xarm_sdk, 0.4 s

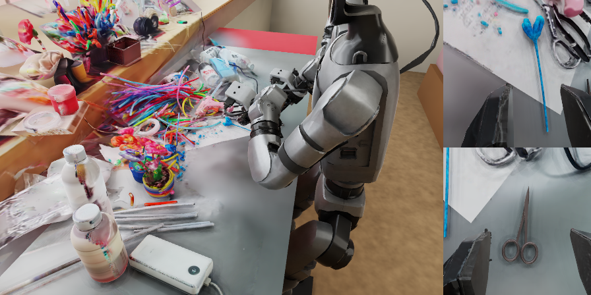R 149 -239 65, 53 -11 -84, -18 -98 2, 55. L 228 -111 93, 49 -53 -70, -33 -85 41, 31. Camera 74 593 557, 23 -74 -63, -95 -30 0
right.set_servo_cartesian([148.9, -239.3, 64.6, 178.7, -32.8, -9.5])
right.set_gripper_position(585)
left.set_servo_cartesian([227.7, -110.7, 92.5, 149.3, -36.0, -2.1])
left.set_gripper_position(335)

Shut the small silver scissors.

right.set_servo_cartesian([154.7, -238.8, 67.9, 179.5, -34.1, -10.1])
right.set_gripper_position(584)
left.set_servo_cartesian([227.7, -110.7, 92.5, 149.2, -35.9, -2.1])
left.set_gripper_position(344)
